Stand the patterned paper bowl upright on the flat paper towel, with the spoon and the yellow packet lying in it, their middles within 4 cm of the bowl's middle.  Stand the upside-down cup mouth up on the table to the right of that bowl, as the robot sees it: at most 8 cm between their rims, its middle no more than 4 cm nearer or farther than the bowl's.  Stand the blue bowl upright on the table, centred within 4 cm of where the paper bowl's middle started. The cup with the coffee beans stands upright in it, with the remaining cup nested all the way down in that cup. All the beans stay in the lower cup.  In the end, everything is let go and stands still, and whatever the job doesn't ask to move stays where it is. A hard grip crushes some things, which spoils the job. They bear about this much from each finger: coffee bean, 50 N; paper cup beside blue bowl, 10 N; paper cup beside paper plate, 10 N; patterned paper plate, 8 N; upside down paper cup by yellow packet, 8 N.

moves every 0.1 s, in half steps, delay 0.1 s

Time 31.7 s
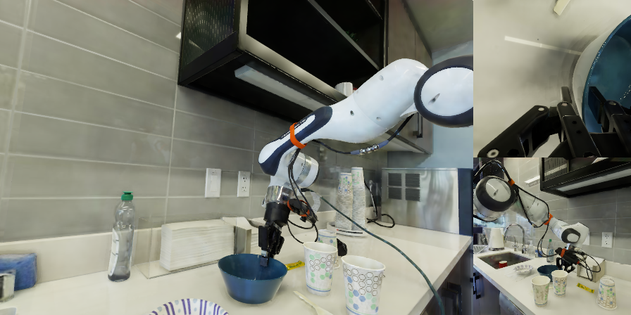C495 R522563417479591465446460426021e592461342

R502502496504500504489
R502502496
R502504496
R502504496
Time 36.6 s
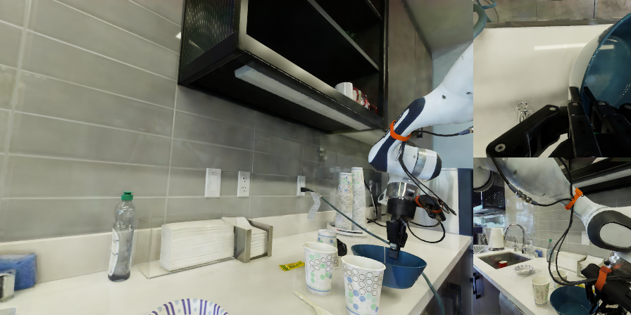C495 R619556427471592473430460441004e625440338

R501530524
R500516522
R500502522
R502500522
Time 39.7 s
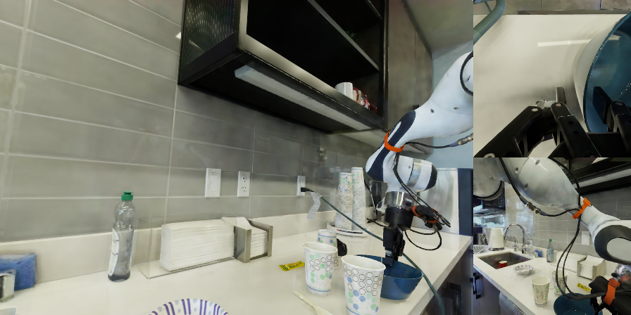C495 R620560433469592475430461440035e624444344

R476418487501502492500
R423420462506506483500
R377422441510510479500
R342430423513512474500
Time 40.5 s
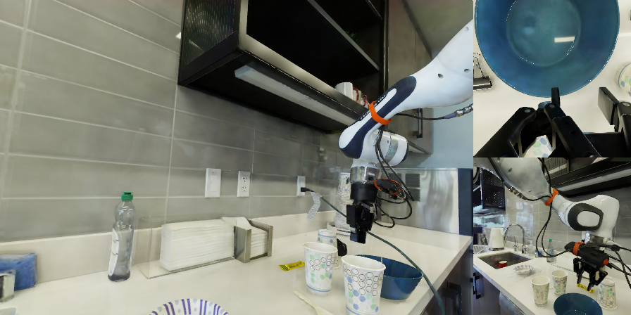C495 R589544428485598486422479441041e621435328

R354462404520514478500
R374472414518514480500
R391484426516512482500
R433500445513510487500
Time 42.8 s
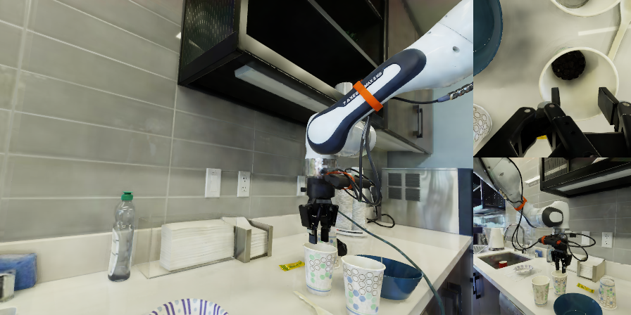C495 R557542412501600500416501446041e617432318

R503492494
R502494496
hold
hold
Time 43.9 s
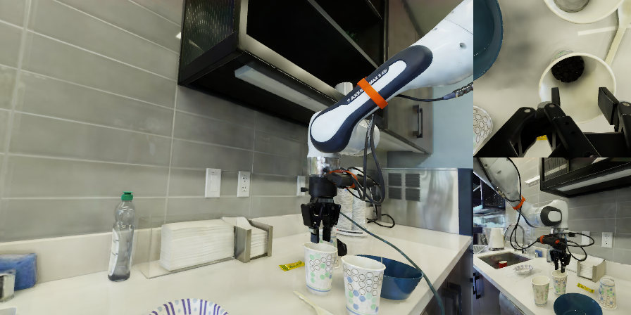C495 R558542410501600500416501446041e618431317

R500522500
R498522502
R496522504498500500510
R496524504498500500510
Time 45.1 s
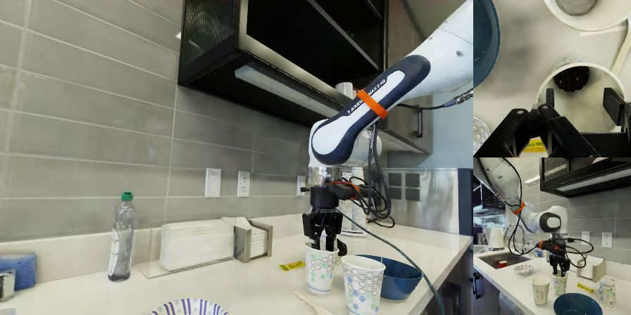C495 R559548410502600501416502446051e617432318

R491530505
R492528505
R492532503
R492536503
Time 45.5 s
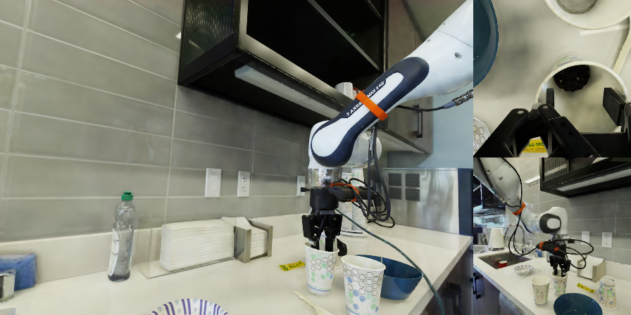C495 R559549410501600501415502447051e616432318

R492534503
R492536503
R494538501
R494536501
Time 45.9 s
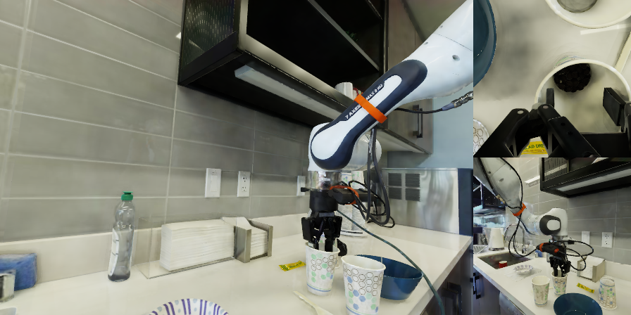C495 R559551410501600501415502447051e616433318

R496540500
R496544498
R496548498
R498552496
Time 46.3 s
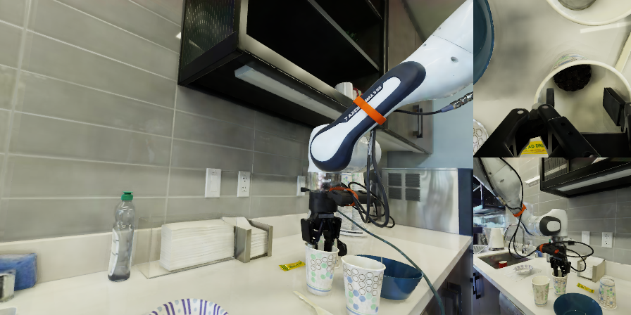C495 R558552411501600502415502447051e615433319

R500500500500500500500
R500500500
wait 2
R500490500
R500480500
R500460500
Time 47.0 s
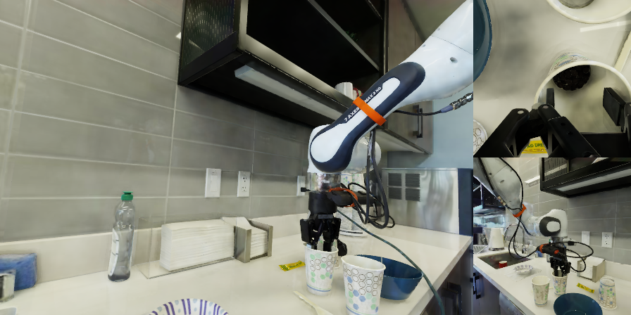C495 R558552411500600502415501447051e615433319

R500442498
R500434496
R500430496
R500444496
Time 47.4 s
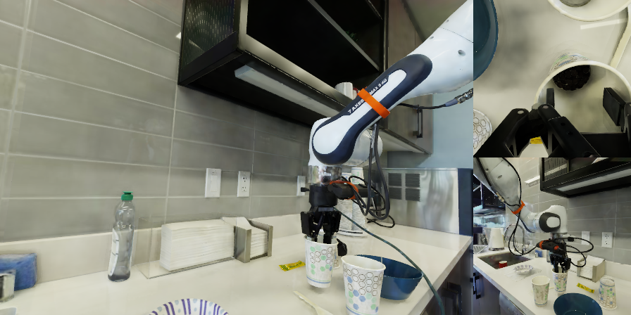C495 R558546411500600504415502447051e618432317

R500458498
R500476498
R500486498
R500492498
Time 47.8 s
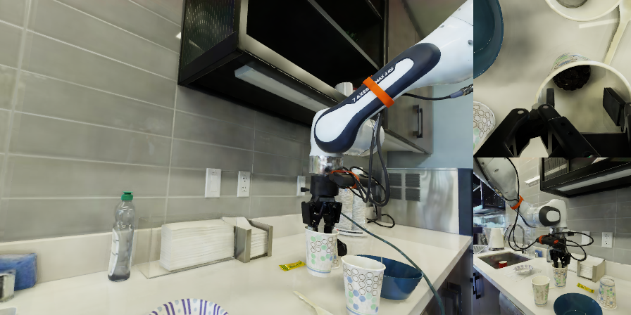C495 R558541411499600504415501447051e620430315

R500492498
R500492500
R500492500
R500492500
R500492500
R500492500
R498492500
R498494502
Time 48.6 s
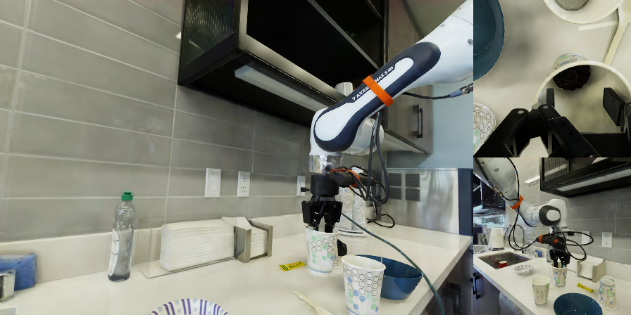C495 R558540410500600503415501447051e620430315

R498498502
R498502502
R498504502
R498504502
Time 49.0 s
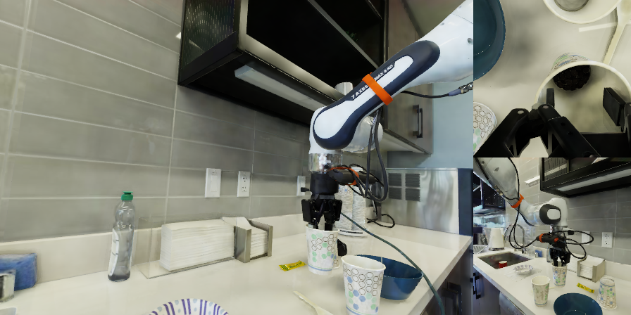C495 R558539410500600502415501447051e620430315

R498504502
R498504502
R498504502
R498504502
R496504504
R496502504
R498502504
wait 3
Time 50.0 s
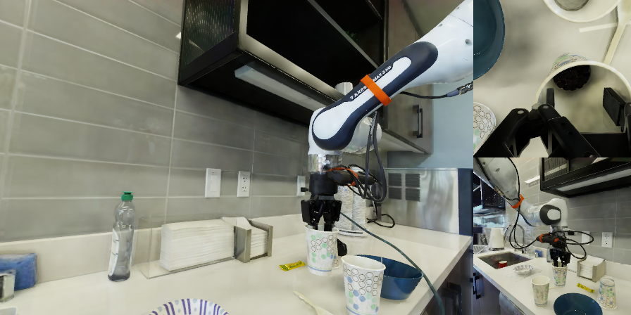C495 R558540411501600502415501447051e620431316

R508488503
R517476504
R558462514498504498500
R597450521496506496500
R640444527492506497500
R662440526492506497500
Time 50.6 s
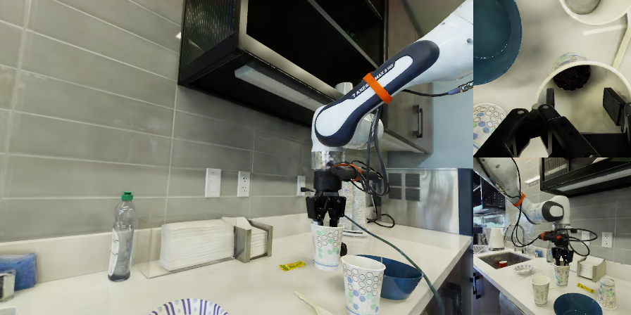C495 R565536413504600501414503449051e622430316

R673454519490504499500
R674470509492502499500
R653496499492500499500
R630520489494498501500
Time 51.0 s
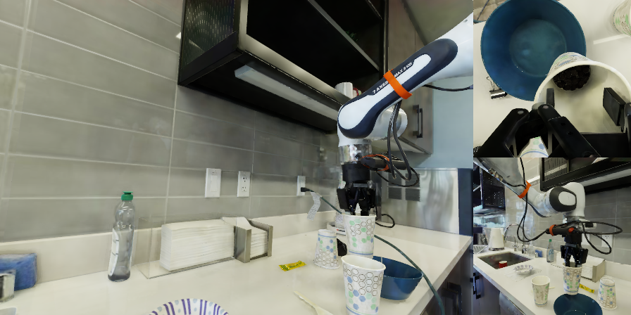C495 R591530419507600496411504454051e629429315

R585546482494496503500
R548562481496496502500
R519572486500494504500
R503582494503494506500
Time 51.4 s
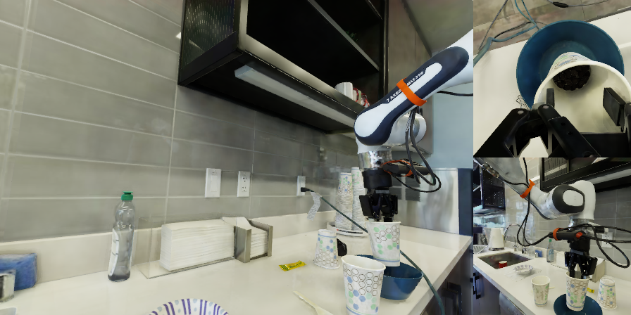C495 R605535418509599492410504456051e631428315

R500576498503494506500
R498566500503494506500
R496544502503496508500
R496526502503496508500
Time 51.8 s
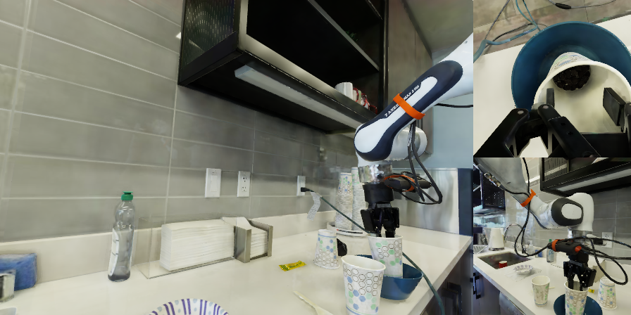C495 R606544417511599491411506455051e629429317

R496514502503496510500
R496508500503496510500
R496506500503496510500
R496506500503496510500
R496506500503496510500
R496506500503496510500
R496506500503496510500
R496506500503496510500
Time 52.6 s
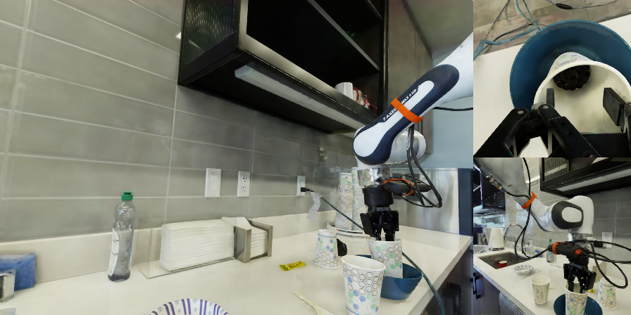C495 R606546417511599491411506455051e628430318

R498506500503496508500
R500504496503498506500
R500500496
R497498494
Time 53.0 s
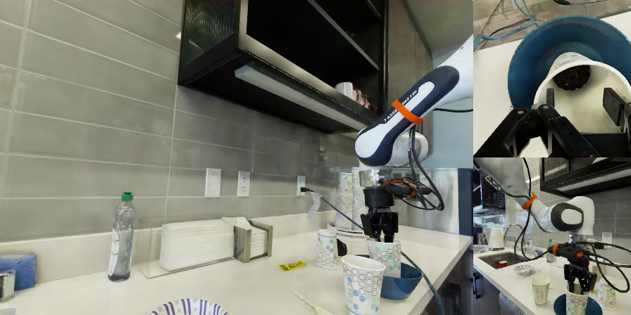C495 R605547418508599493411504454051e628430318

R497496494
R497496494
R497496494
R497496494
R499496494
R499496494
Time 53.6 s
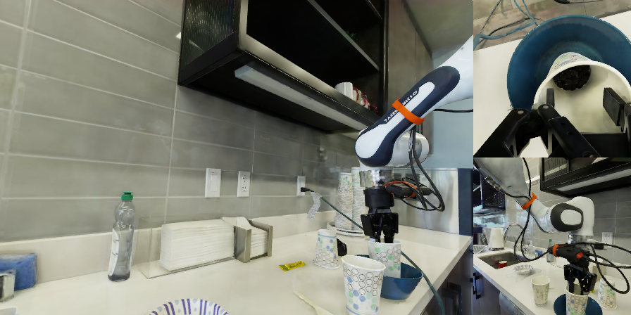C495 R605547418508599493411504454051e629430318

R500496496
hold
hold
hold
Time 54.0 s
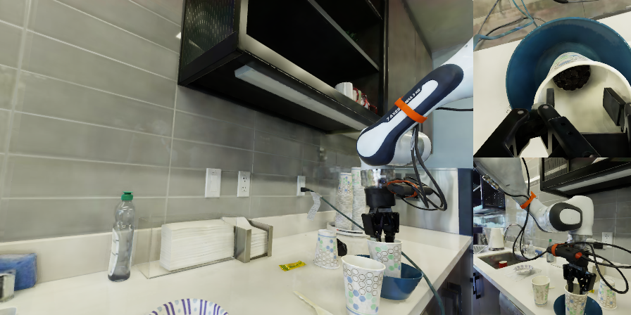C495 R605546417507600493411503454051e629429317

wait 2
R498508502502500502500
R498514504506500503500
R498522504509500505500
R498526502511500507500
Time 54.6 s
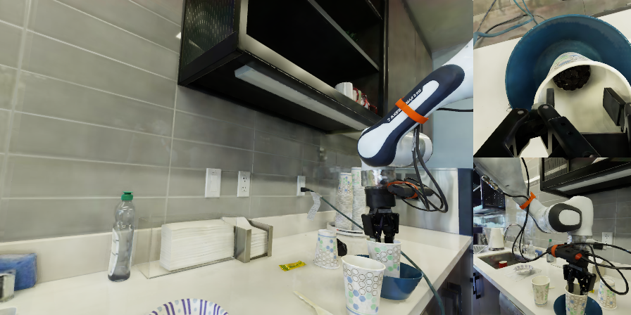C495 R605547418506600495411503454051e630429317

R498526500511500507500
R498522498511500509500
R498512496507500505500
R500506496
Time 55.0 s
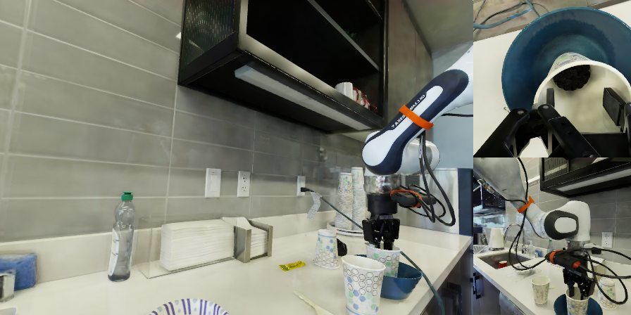C495 R605551419503600501411503454050e630429316

R499506494
R500506496
R500504496500500500490
R500504496500500500490
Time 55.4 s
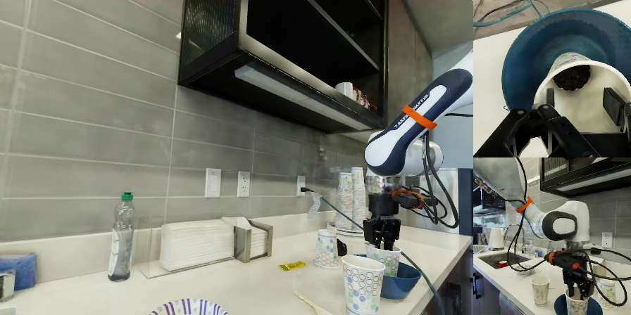C495 R605551419502600502411503454050e631429316

R500504496500500500491
R500504496
hold
R500500500
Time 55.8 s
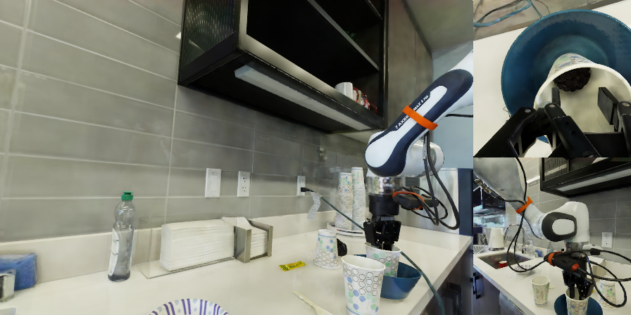C495 R605552418502600502411503454040e631429316

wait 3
R500482500
R500466500
R500442500
R502422498
R481422478
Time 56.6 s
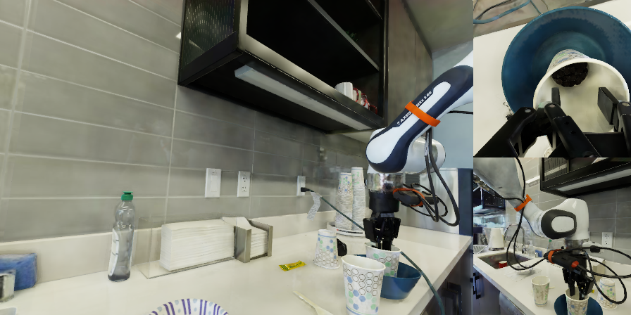C495 R604548419500600504411502454040e633428314

R459428458496504496500
R423450420495508494500
R395466391493510495500
R380482367493510495500
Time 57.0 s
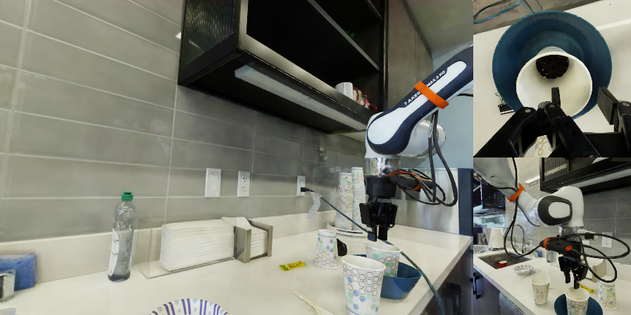C495 R597539414498600503411500454040e637427308

R379492355493510495500
R400502366495508494500
R420510380497508494500
R454520417497508494500
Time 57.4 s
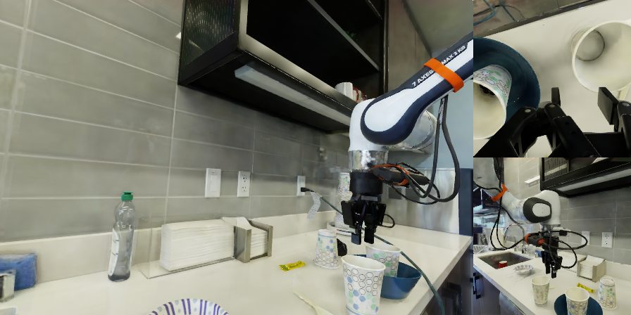C495 R577537395498600501410498456040e640426302

R478528448499508494500
R495522476500506496500
R501516492502506496500
R500508498502504496500
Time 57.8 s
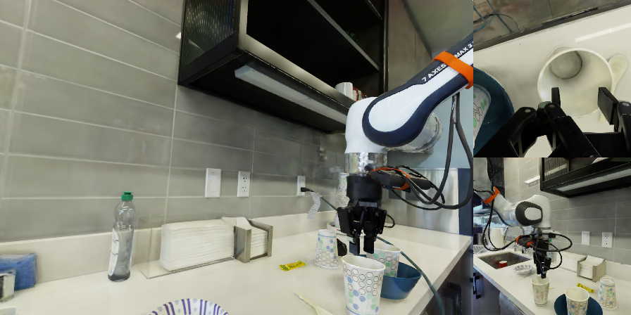C495 R572540386499600499410498457040e640426300

R500504500502504496500
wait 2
R500508500502506496500
R502514498504506496500
R502518496503506494500
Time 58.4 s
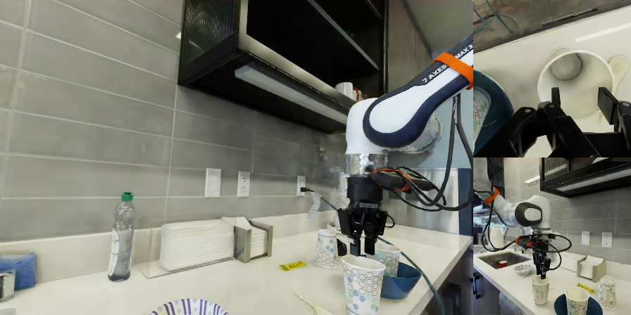C495 R573541386499600499409498458040e640426300

R502522496504504496500
R500524498
R498522500
R498524502502502496511
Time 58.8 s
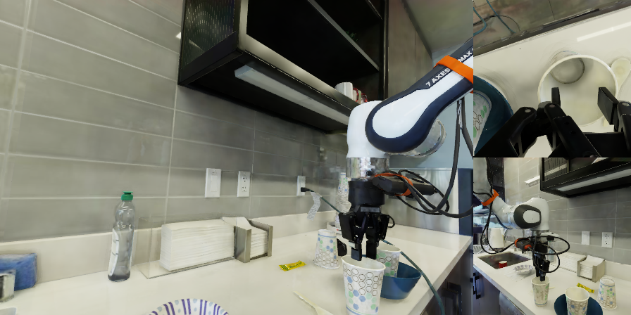C495 R573543385499600500409499459040e640426300

R498524502502502496510
R498526504502502496509
R497528506
R497530506
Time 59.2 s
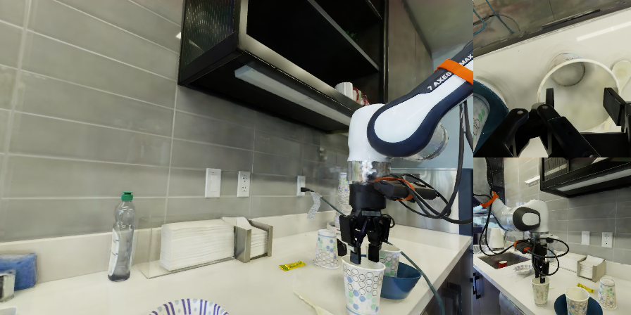C495 R573545384499600500409499459051e640426300

R497528506
R497528506
R497528506
R497524506
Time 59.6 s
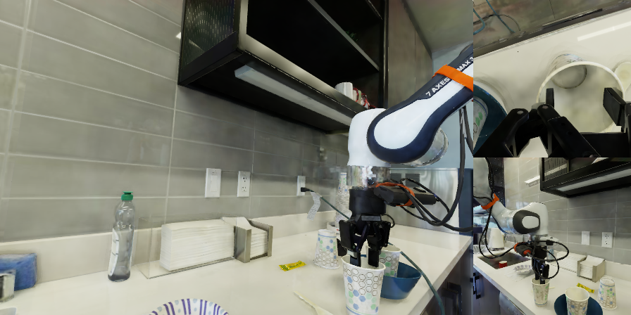C495 R573548384499600500409499459051e639426301

R499526506
R498528504
R498526504
R498528504
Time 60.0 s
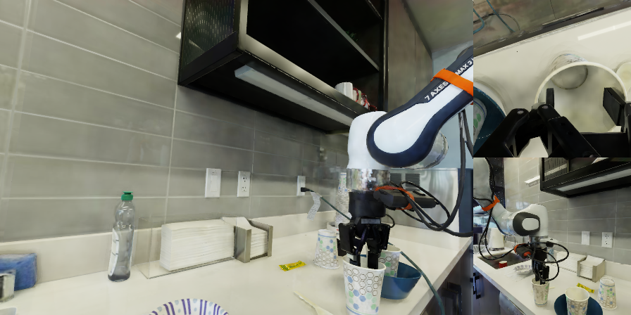C495 R573550385499600501409500459051e638426302

R498530504
R500528502
R500532502498504496500
R500534502497504494500
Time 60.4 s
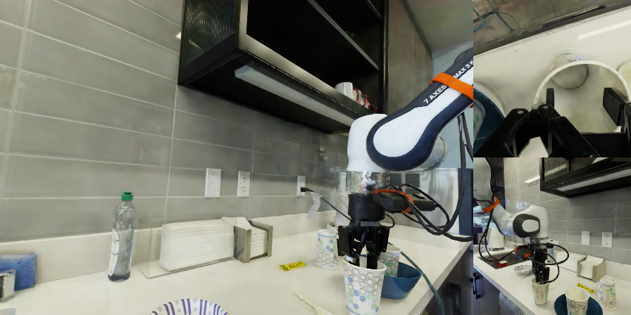C495 R573551385499600501409500459051e637426302

R500532500497504494500
R502538500497504494500
R502542498497502494500
R502546498497502494500
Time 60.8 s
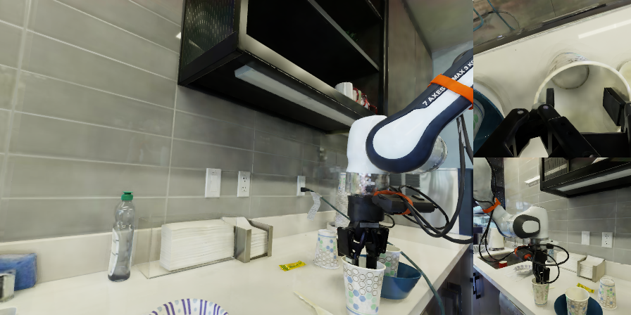C495 R573552385499600502409500459051e637426303

R504552498495502494500
R500500500500500500500
hold
hold
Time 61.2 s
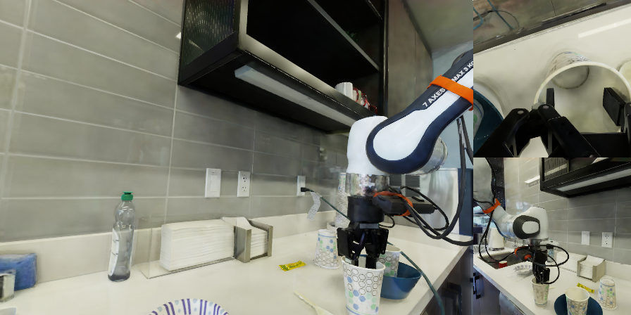C495 R572552385499600502409500459051e637426303

hold
R500484500
R500468502
R505428508
R511392511
R525364523
R536350536
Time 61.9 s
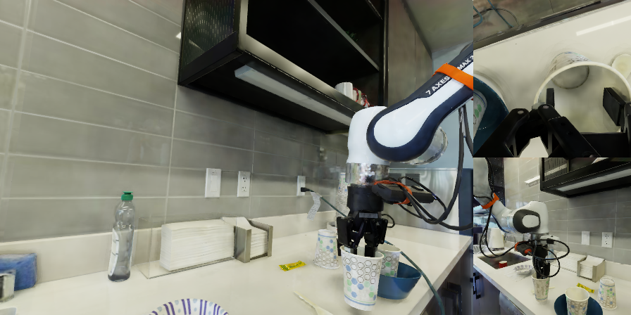C495 R572544386497600503409498459051e640426300

R554356554500502496500
R568368567
R575400572497502494500
R575428574497500492500
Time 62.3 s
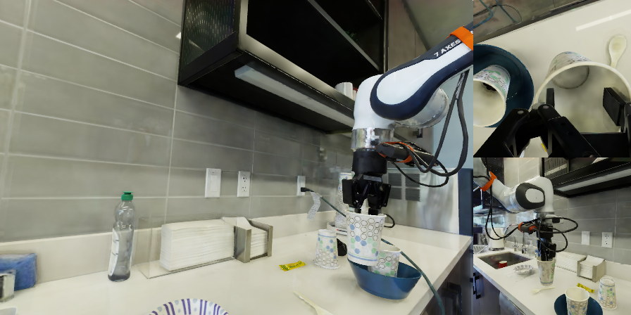C495 R577525392496600504408498460051e647426295

R573448572497500492500
R573472572495500492500
R573488576495500492500
R571500575495500491500
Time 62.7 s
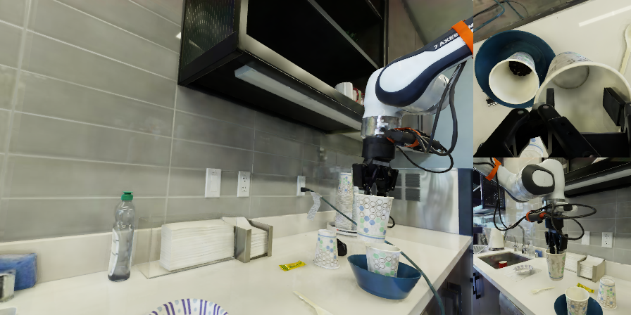C495 R588514402495600504408497462051e648426295

R551504559495498491500
R542510552495498491500
R533512545495498492500
R533514543495498492500
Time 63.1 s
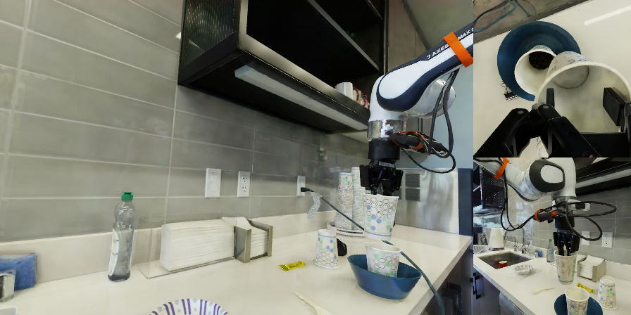C495 R597515410496600505407498462051e646426298

R531512541495500494500
R526510537495500494500
R520508534
R511506527
